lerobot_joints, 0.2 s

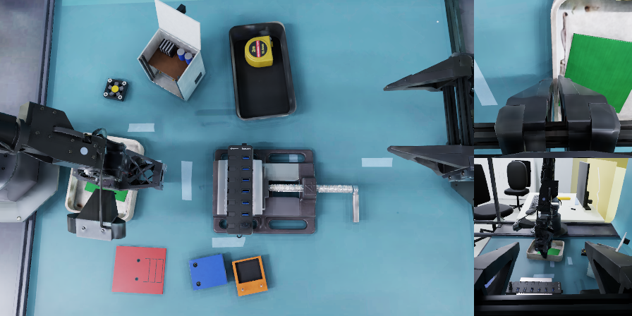R joints 0 -54 67 -1 -15 -1, 2 -181 322, 0 100 3, 100 0 3, 70. L joints -4 -4 52 0 40 94, -18 225 31, 0 -2 -100, 14 99 -2, 2. Camera -152 4 806, 22 3 -98, 0 -100 -3
{"right_j1.pos": -0.4, "right_j2.pos": -54.0, "right_j3.pos": 67.4, "right_j4.pos": -0.8, "right_j5.pos": -14.8, "right_j6.pos": -1.0, "right_grip.pos": 99, "left_j1.pos": -4.3, "left_j2.pos": -4.1, "left_j3.pos": 51.5, "left_j4.pos": -0.2, "left_j5.pos": 40.1, "left_j6.pos": 93.6, "left_grip.pos": 3}

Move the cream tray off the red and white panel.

{"right_j1.pos": -0.4, "right_j2.pos": -54.0, "right_j3.pos": 67.4, "right_j4.pos": -0.8, "right_j5.pos": -14.8, "right_j6.pos": -1.0, "right_grip.pos": 99, "left_j1.pos": -4.3, "left_j2.pos": -4.1, "left_j3.pos": 51.6, "left_j4.pos": -0.2, "left_j5.pos": 40.0, "left_j6.pos": 93.6, "left_grip.pos": 0}
